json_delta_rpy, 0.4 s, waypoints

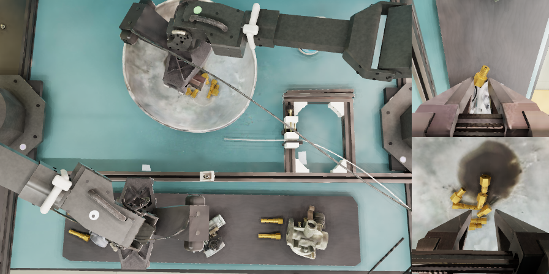R 114 43 60, -1 -1 -100, 90 -44 0, 28. L -199 136 74, -1 6 -100, -100 1 1, 16. Camera -164 11 793, 18 1 -98, 2 -100 0

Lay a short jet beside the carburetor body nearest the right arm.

{"right": {"position": {"x": -0.2, "y": -2.6, "z": -25.1}, "rotation": {"roll": -0.1, "pitch": -0.1, "yaw": -6.9}}, "left": {"position": {"x": 7.8, "y": 4.6, "z": -23.5}, "rotation": {"roll": -0.2, "pitch": -0.1, "yaw": 0.0}, "grip": 0.00}}
